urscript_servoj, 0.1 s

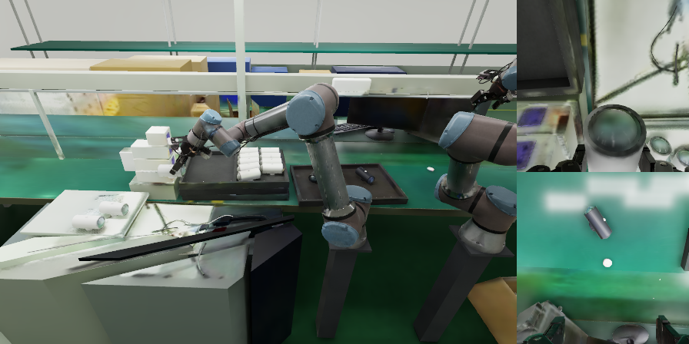R joints 45 -127 110 -95 -71 -42, 373 -331 381, 50 -3 -87, -1 100 -5, 88. L joints 152 -67 98 -155 -73 -22, 161 1012 160, 0 62 -78, -100 1 0, 52. Camera -861 599 796, 85 4 -53, 5 -100 0
servoj([0.7846, -2.2197, 1.9185, -1.6660, -1.2390, -0.7300]) # right
rq_move(0) # right
servoj([2.6481, -1.1733, 1.7018, -2.7003, -1.2737, -0.3854]) # left
rq_move(102) # left

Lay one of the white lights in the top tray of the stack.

servoj([2.4311, -1.2949, 1.8437, -2.6415, -1.1304, -0.6195]) # left
rq_move(221) # left
